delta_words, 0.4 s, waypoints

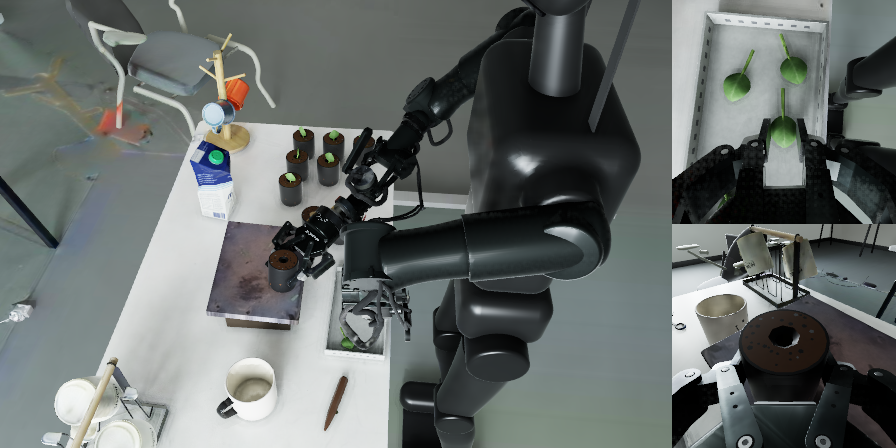R -114 926 714, -67 32 -67, -71 0 71, 63. L 81 1034 700, 1 87 50, 100 0 -2, 28. Camera 1057, 0 73 68, 100 0 0

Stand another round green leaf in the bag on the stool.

R close 11 L right 38 up 78 near 3 tipaway 4 ccw 23 tipright 11 close 2
